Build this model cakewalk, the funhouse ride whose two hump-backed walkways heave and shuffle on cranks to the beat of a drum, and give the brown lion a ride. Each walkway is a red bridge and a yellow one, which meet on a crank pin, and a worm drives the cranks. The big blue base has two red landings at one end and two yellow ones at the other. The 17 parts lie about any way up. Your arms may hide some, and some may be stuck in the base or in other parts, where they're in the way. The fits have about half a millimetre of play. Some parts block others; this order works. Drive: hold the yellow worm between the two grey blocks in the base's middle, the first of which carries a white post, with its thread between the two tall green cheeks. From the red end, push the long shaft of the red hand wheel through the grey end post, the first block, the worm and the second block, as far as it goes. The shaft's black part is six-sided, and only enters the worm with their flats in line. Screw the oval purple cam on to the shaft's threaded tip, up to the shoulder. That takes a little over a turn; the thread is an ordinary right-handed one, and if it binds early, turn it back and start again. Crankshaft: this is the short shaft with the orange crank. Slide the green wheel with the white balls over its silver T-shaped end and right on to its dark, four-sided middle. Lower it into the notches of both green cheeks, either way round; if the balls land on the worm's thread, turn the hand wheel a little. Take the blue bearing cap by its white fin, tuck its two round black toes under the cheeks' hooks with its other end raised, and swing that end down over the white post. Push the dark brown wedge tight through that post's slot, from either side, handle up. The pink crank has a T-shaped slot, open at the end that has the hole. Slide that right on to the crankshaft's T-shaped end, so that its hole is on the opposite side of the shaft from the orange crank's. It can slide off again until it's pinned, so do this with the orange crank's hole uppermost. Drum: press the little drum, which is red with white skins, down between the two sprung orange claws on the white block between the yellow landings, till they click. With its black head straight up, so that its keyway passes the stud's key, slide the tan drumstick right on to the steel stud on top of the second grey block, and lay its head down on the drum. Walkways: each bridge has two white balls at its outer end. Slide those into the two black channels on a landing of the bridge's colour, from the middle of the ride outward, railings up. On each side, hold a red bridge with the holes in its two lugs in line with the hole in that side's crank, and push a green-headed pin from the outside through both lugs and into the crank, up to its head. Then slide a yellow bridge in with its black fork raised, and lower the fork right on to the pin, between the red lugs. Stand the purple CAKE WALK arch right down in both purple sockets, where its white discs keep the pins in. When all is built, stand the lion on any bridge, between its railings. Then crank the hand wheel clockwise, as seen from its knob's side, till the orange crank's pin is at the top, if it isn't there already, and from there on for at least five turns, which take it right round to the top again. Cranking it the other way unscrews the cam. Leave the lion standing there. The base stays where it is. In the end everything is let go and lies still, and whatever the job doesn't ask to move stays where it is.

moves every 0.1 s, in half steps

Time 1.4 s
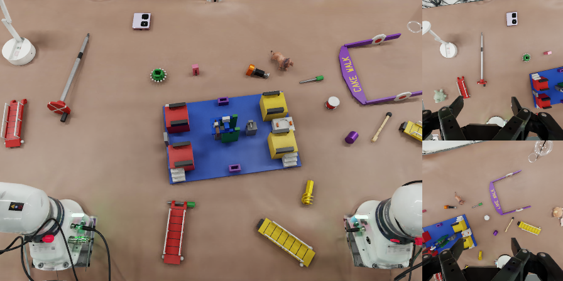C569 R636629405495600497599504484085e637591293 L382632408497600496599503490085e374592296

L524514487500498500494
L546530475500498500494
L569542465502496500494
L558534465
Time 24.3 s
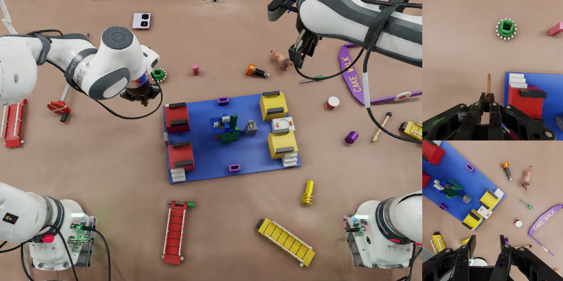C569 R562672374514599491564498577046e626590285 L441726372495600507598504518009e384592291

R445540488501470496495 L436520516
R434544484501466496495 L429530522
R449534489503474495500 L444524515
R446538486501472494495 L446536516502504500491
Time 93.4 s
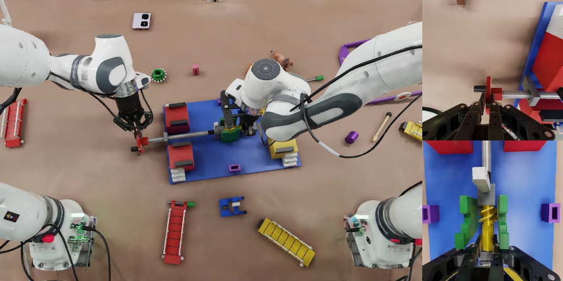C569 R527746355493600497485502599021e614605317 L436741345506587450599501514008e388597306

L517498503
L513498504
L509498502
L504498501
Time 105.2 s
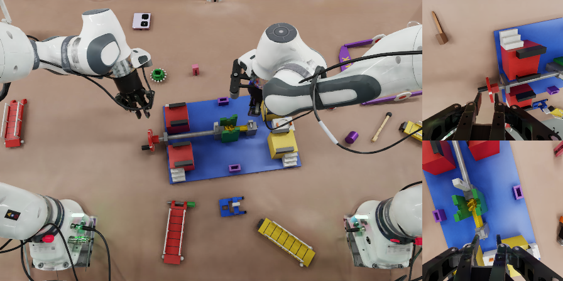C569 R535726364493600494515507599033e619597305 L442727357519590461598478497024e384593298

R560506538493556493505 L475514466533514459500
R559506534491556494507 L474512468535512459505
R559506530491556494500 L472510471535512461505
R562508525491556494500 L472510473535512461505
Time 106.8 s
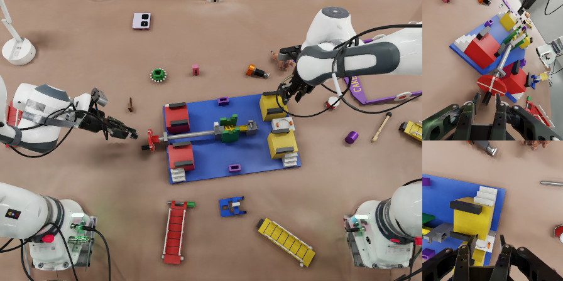C569 R571735376490598480594516530046e626596307 L433737345578562491542438433029e377592295

R612494469498556488505 L474530482527510462505
R613496464498556488506 L475532484527510462505
R615498460498558488500 L478532490528508464500
R616498458498558488500 L478534494528510466500
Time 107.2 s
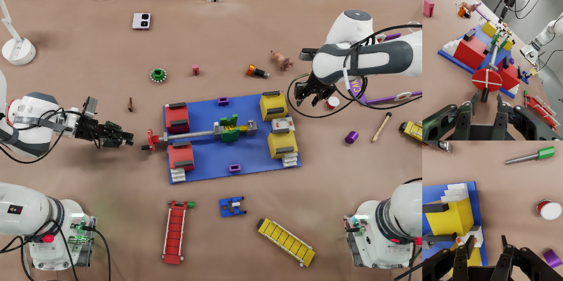C569 R585736373488597478599513503052e629594303 L431740341589546491522442421034e376596308

R618498455498556490500 L478534494528512466500
R591494463502542491500 L481530495518508478500
R590494461502540491500 L483526497510504488500
R591496456502544489500 L487518498
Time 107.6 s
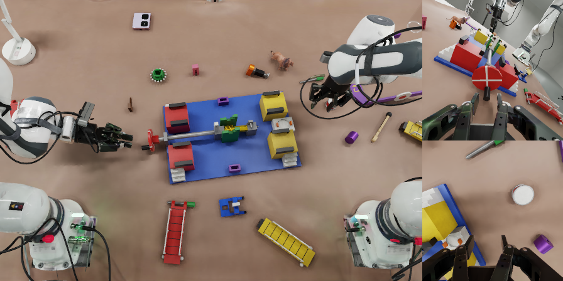C569 R597738370486596477598510482052e630593299 L429743341593535491511448415034e374603321

R580496459502538489500 L491506498
R589496455502540489500 L491500496
R595496452500542490500 L491500494
R585496455500538492500 L490500492
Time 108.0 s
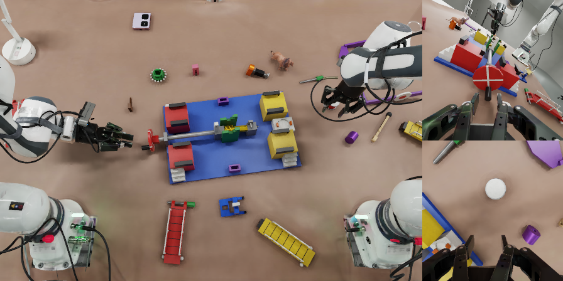C569 R607739365484596477593507465052e632592295 L429744341594534491510448415034e374604322

R591496452500540492500 L490500492
R588496451500540492500 L490500492
R586496449502538489500 L490500492
R565494457502528491500 L490500492
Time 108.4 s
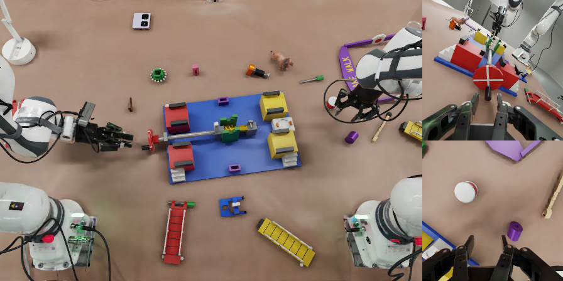C569 R618740361482596477586504450052e633591293 L429744341594534491510448415034e374604322

R558492461504526491500 L492500491
R550492464504524491500 L494500491
R548492464502524491500 L498500490
R546492465503522493500 L500498490
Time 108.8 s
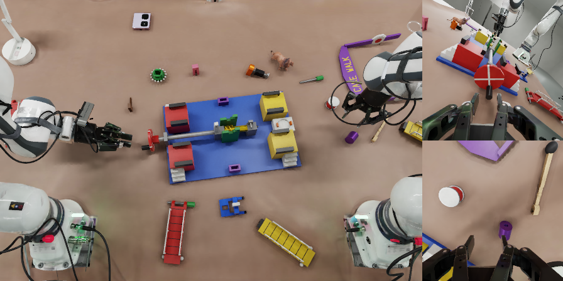C569 R623740359482596478582502442052e634591290 L428744341594534491511449415034e374604322

R543492468503518493500 L500498490
R539492470505516493500 L500498490
R535492471505516493500 L500498490
R535492471505516493500 L500498490
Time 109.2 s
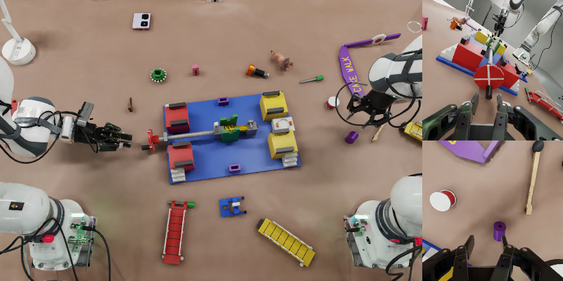C569 R627741357481596478579501438052e634590290 L428744341594534491511448415034e374604322

R535492471503516493500 L500498490
R532490474505514493500 L501498494
R524490475505510493500 L502498498
R520490478505508493500
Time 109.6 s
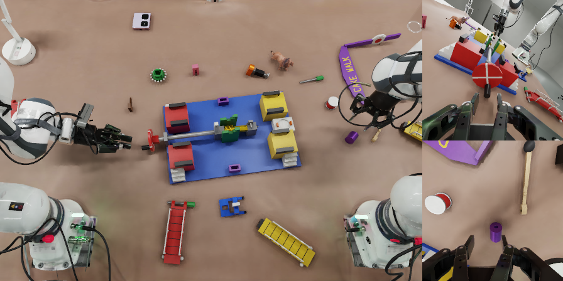C569 R629741356480596478577501436052e634590289 L428744340593534491511448415034e374604322

R516490479505508493500 L500496502
R516490479505508493500 L500496502
R516490479505508493500 L500496502
R516490479505506493500
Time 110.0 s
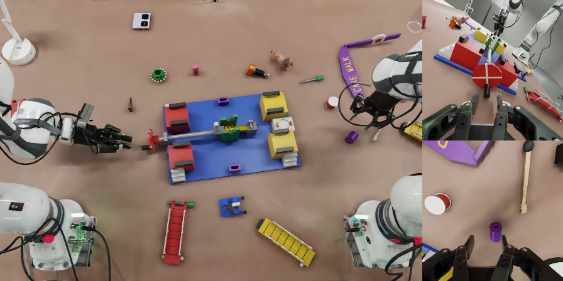C569 R629741356480596478576501435052e634590289 L428744340593534491511448415034e374604322

R516490479505506493500
R516490479505506493500
R516490479505506493500
R516490479505506493500
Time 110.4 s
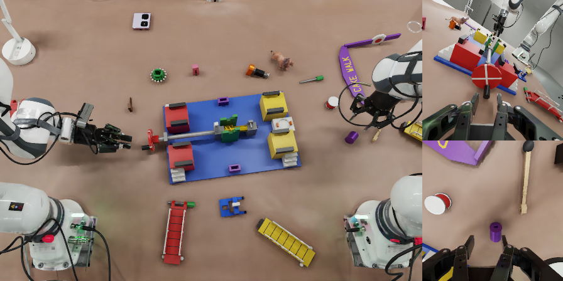C569 R629741356480596478576501435052e634590288 L428743340593535491511449415034e374603321

R516490479505506493500
R515490481505506495500
R512490488505504495500
R507490497
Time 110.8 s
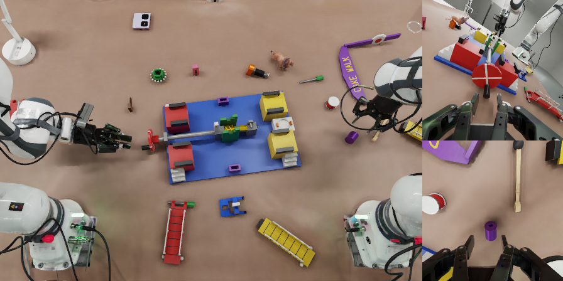C569 R631740353482596479575500433052e633590285 L428743340593535491511449415034e374603321

R502492502
R501494506
R501496506
R499498506
R499498506
R499498506
R499498506
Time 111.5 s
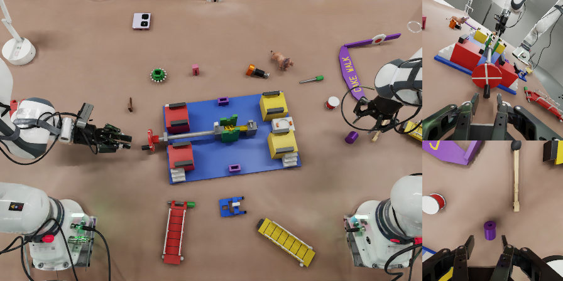C569 R631740353482596480574500433052e633590284 L428743340593535491511449415034e374603321

R499498504
R501498504
R501498504
hold
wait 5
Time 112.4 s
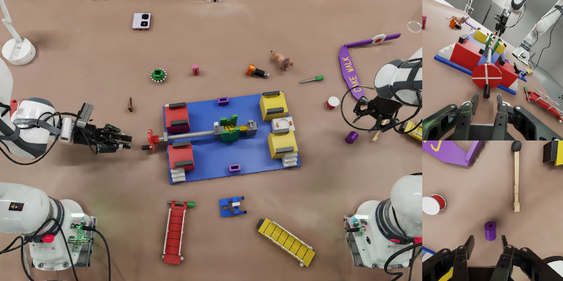C569 R631740353483597481574500433052e633590284 L428743340593535491511449415034e374603321

hold
R495518495 L518516501
R489540486498500498500 L536532499
R486556480 L548540493
R484566479 L553546488
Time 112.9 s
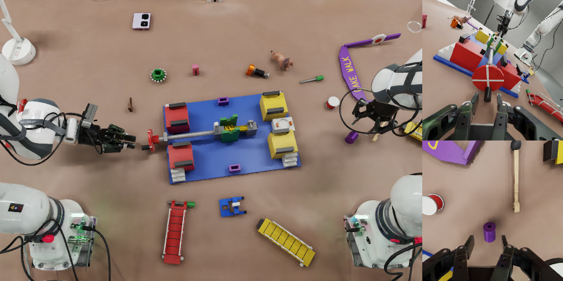C569 R631742352485597482574499433052e632590285 L433745340593536493513448416034e376604322

R485558485 L537540491
R484556489494500503500 L530536496
R484552493494500503500 L527530501
R485544497494500503500 L521524504
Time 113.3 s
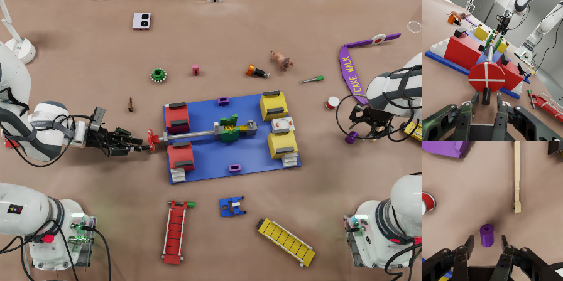C569 R630748350485597482574499433052e633590289 L437748339593536492513447416034e379606325

R483544495494500503500 L523524502
R483542495 L523522502
R483542495 L522522500
R483542495 L518520501
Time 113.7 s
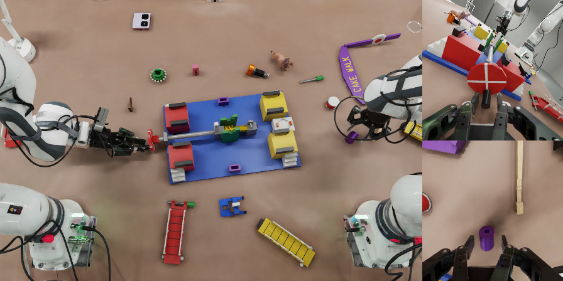C569 R630750350485597481574499433052e634591292 L440749339593536492513447416034e380607326

R482542493 L512518500
R482542493 L509518502
R484538493 L505516503
R485532495 L505516503
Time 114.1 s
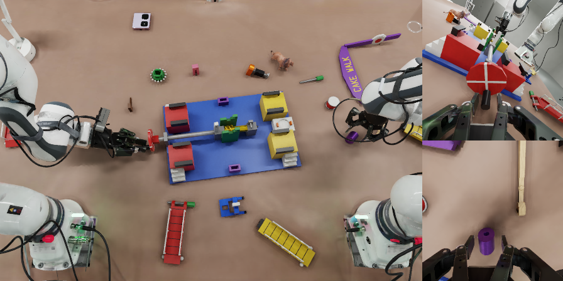C569 R630753349485597481574498433052e635592295 L440750339593536492513447416034e381608326

R485528495 L505516503
R485524497 L507514503
R485522497 L507514503
R485522497 L504514501
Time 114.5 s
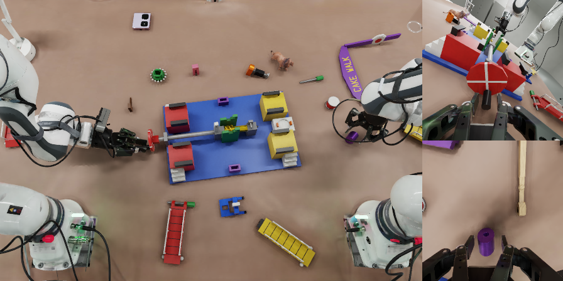C569 R630753349485597481574498433052e635592296 L440750339593536491512448416034e381608327

R485522497 L504512501
R485522497 L504510501
R485522497 L504508501
R487522498 L504508501
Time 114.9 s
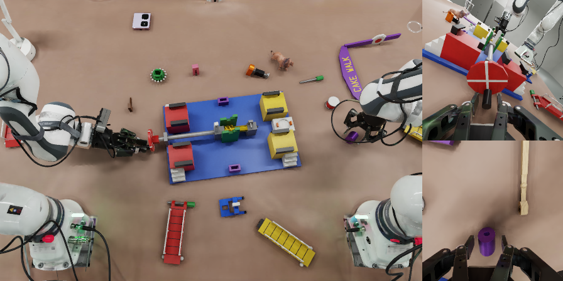C569 R628755349485597480574498433052e635592297 L440751339593536491512448416034e381608327

R492516500 L504508501
R496510503 L502506502
R501502508 L502506502
R502498510 L503504504
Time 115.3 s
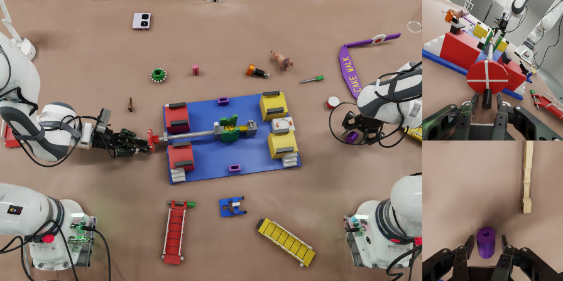C569 R628756348484597479575498433052e636593299 L441751339593536491512448415034e381609328

R502498510 L503504504
R502498510 L502504502
R502498510 L502504502
R502498510 L500504502
R502498510 L500504502
R502498510 L500504502
R501500506 L500504502
L500504502
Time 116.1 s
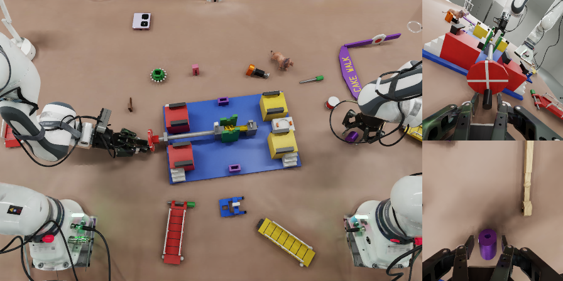C569 R628756349484597480574498433052e636593300 L441751339593536491512448415034e381609328

hold
hold
hold
hold
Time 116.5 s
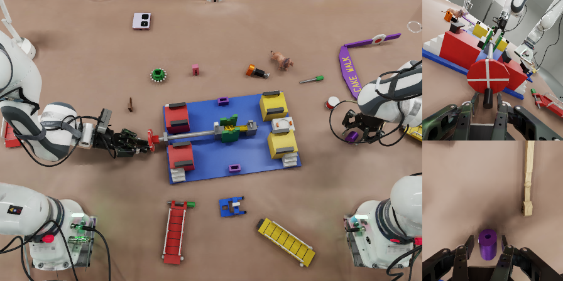C569 R628756349484597480574498433052e636593300 L441752339593536491511449415034e381610329

R500498498498500500460 L500496502500498498466
R500498498498500500460 L500496502500498500466
R500498498498500500460 L500496500500498500466
R500498498498500500462 L500496498500500500480
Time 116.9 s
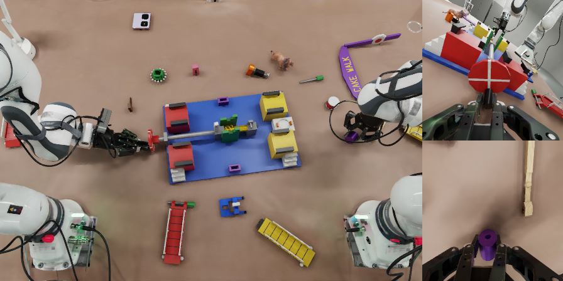C569 R628756349484597480574498433033e636593300 L441752339593535491512449415017e381610329

R500498498500500500468 L500496498500500500483
R500498498500500500468 L500496498500500500483
R500498498500500500468 L500496498500500500483
L500496498
L500496498
L500496498
L500496498
L500496498
L500496498
L500496498
L500496498
L500496498
L500496498
L500496498
L500496498
L500496498
L500496498
hold
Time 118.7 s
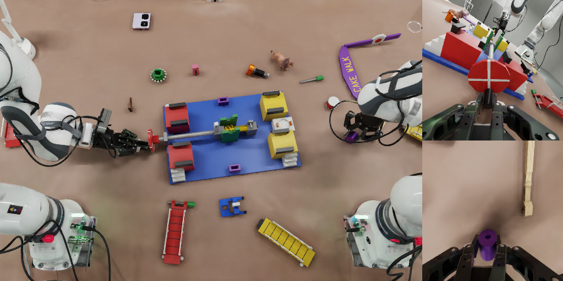C569 R628756349484597480574498433033e636593300 L441752339593535491512449415017e381610329

hold
hold
hold
hold
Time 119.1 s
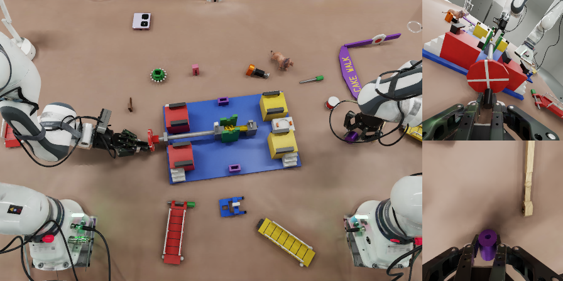C569 R628756349484597480574498433033e636593300 L441751339593535491512449415017e381609329

hold
hold
hold
R500468498
R500438498
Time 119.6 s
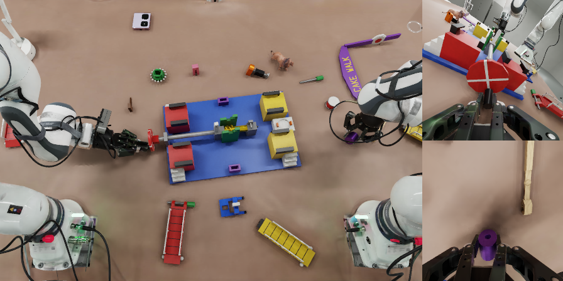C569 R627756348483596478574498433033e636593298 L441751339593535491512449415017e381609328

R494406503502486500490
R490384510504474499490
R482390514506460499490
R478404514507450497490
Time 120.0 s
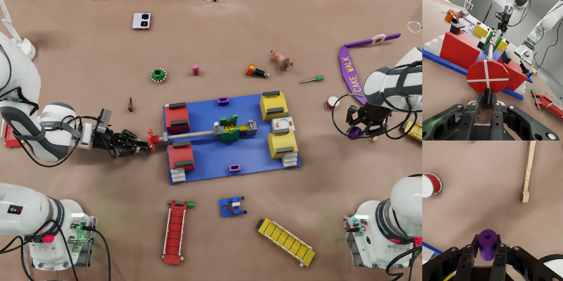C569 R624742348483595475581499442033e632590285 L441751339593535491512449415017e381609328

R476426513507444495490
R474442513505442495490
R468452514503442495490
R465454519503442495490
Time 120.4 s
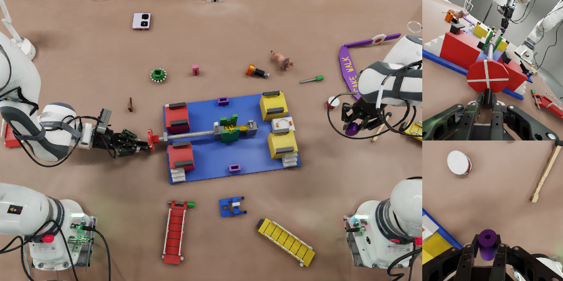C569 R616733348490596473594501467033e629589275 L441751339593535491512449415017e381609328

R461458522503442495490
R457458522505442495490
R451462523505442495490
R450464524505440495490
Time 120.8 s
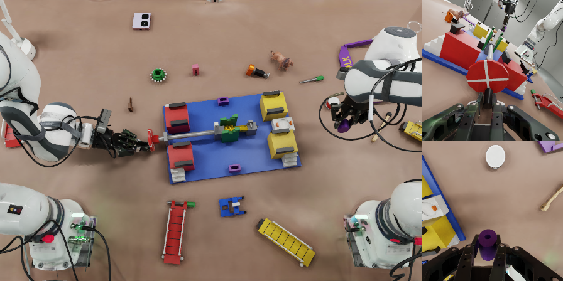C569 R607728348497596472600501494033e628589273 L441751339593535491512449415017e381609328

R446468526505440495490
R442472527503440495490
R438476530503442495490
R435482531503442495490
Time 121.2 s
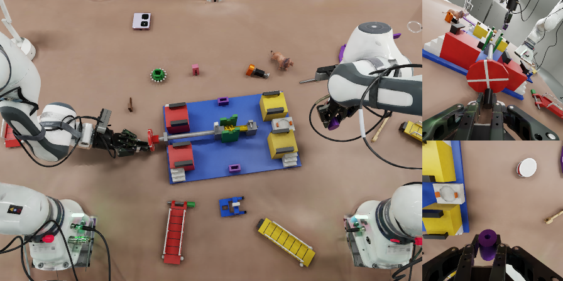C569 R597723349505597474597501523033e627590272 L441751339593535491512449415017e381609328

R431490533501442496490
R425496534499442496490
R422504537498442498490
R418510540498442498490
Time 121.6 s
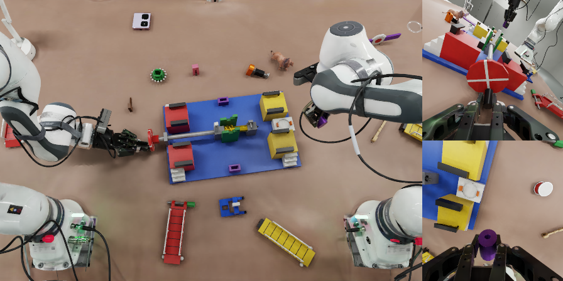C569 R586720349514597479587499549033e625590274 L441751339593535491512449415017e381609328

R418514540498442498490
R416516540496442499490
R416518540496442499490
R414520541496442501490
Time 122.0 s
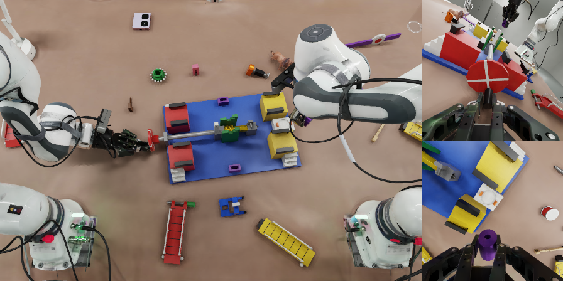C569 R574721351520597483569498572033e623590281 L441751339593535491512449415017e381609328

R416524540496442501490
R418526538498442500490
R420528538498442500490
R422530537498442502490
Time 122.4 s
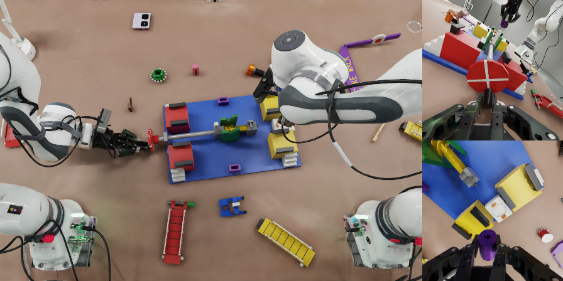C569 R564722352525596489546498589033e621592289 L441751339593535491512449415017e381609328

R424532539498442502490
R424534539498442502490
R428538538499442504490
R430542538499442504490
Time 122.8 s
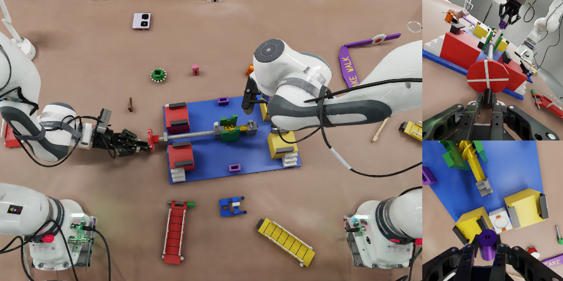C569 R557725353528596496519499598033e619594295 L441751339593535491512449415017e381609328

R436546537499442506490
R437548534499442506490
R449554530499454506490
R457556529499468506490
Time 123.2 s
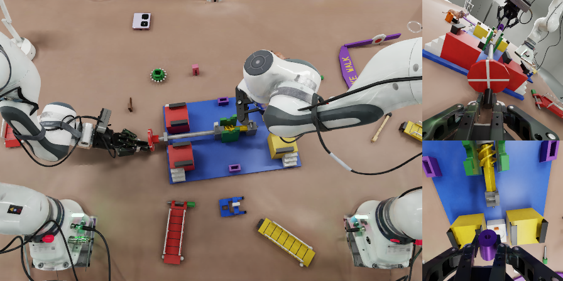C569 R552730354528596502494500600033e617596300 L441751339593536492512449415017e381609328

R464554527499480506490
R469548528499486506490
R471544528501490506490
R473540528501492506490
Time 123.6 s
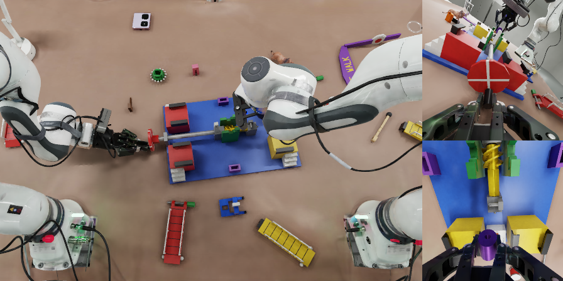C569 R551734354528596503488500599033e616597304 L441751339593536492512449415017e381609328

R475538527501494506490
R475538527501496506490
R475540527503496506490
R475536527503498506490
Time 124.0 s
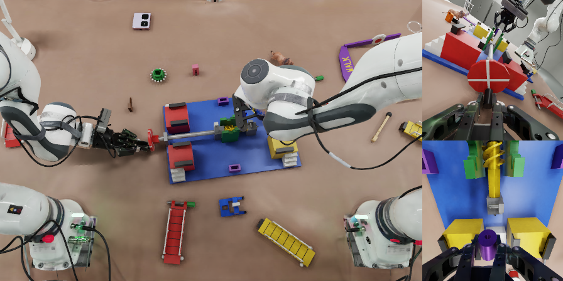C569 R551736354528596503487501599033e615598306 L441751339593536492512449415017e381609328

R474532525503498506490
R474530525501500506490
R476530523501500506490
R476530523501500506490
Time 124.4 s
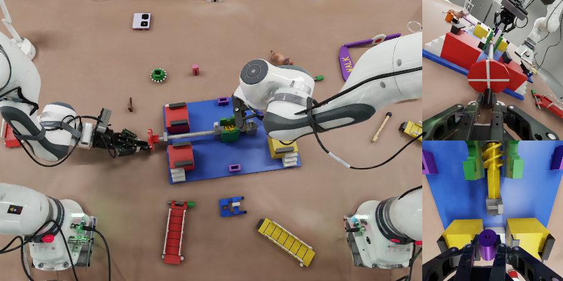C569 R550737355528596503487501599033e615598306 L441751339593536492512449415017e381609328

R476530523501500506490
R476530523501500506490
R477528521501498506490
R477528521503498506490
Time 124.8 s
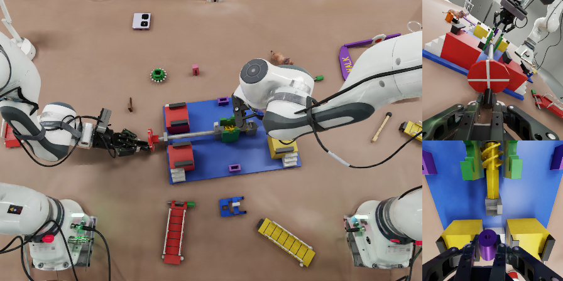C569 R550737355528596503487501599033e615599307 L441751339593536492512449415017e381609328

R477526521503498506490
R477526521503498506490
R477526521501500506490
R477526521501500506490
R477526521501500506490
R477526521501500506490
R477526521501500506490
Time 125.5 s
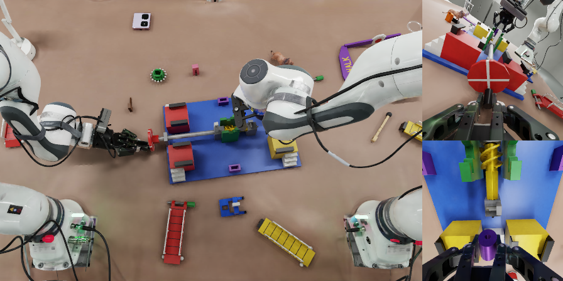C569 R550738356527596504486500599033e615599308 L441751339593536492512449415017e381609328

R481524518
R486518513
R491510506
R494502503
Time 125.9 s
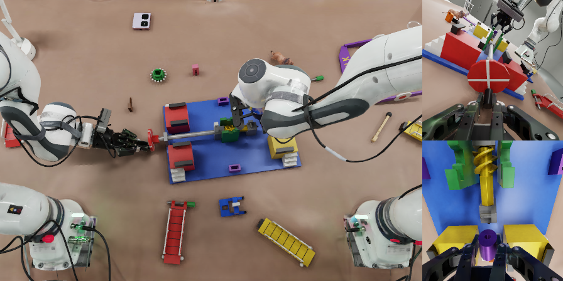C569 R548741357526597503487501599033e614601311 L441751339593536492512449415017e381609328

R496496503
R496496503
R498496502
R498496502
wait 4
R500508500
R500518500
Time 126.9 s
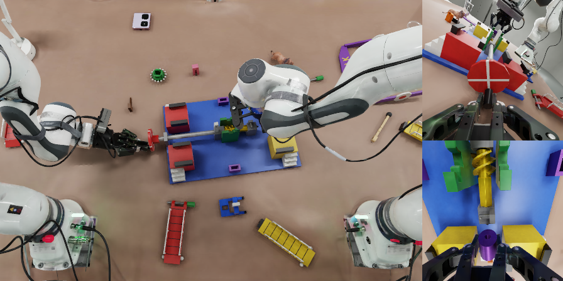C569 R547741358526597504486500599033e614601311 L441751339593536492512449415017e381609328

R500520498
R502526498
R502526498
R502524498
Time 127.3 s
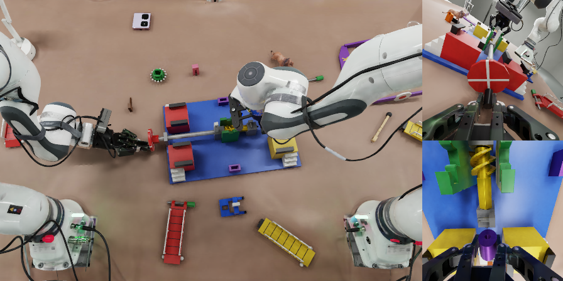C569 R547744358526597504486500599033e613602313 L441751339593536491512449415017e381609328

R502524498
R502522498
R500520498
R500520500
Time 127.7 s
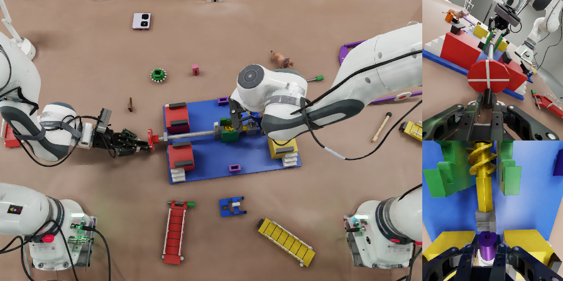C569 R547746358526597504486500599033e612604315 L441751339593536491512449415017e381609328

R500514500
R500510500
R500506500
hold
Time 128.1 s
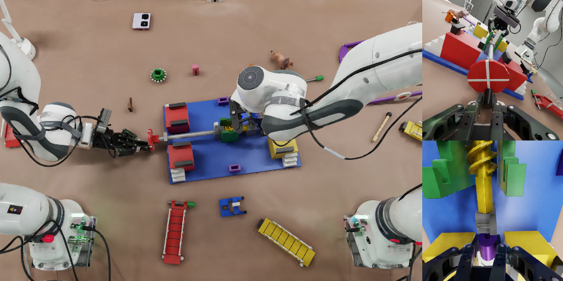C569 R547748358526597504486500599033e612604315 L441751339593536491512449415017e381609328

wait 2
L506500501
L510500500
L514500501
L518500501
L523500502
L527500503
R498498500 L531500504
